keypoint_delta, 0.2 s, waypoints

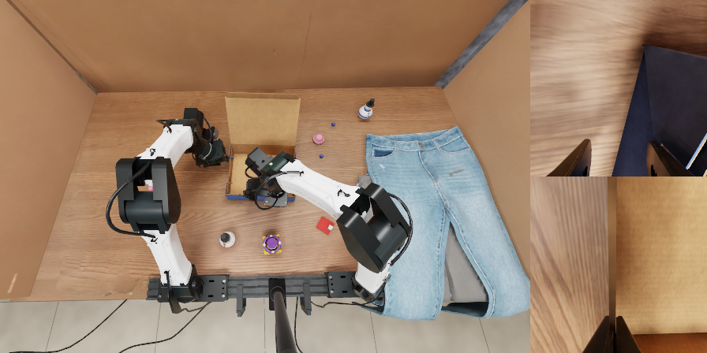R 24 762 228, 0 100 4, 4 -4 100, 3. L -161 778 363, 37 93 6, 91 -38 15, 34. Camera 826, -1 93 36, 100 1 0

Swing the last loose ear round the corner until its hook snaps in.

R497500501501500506499500497 L500503499502500501494502501
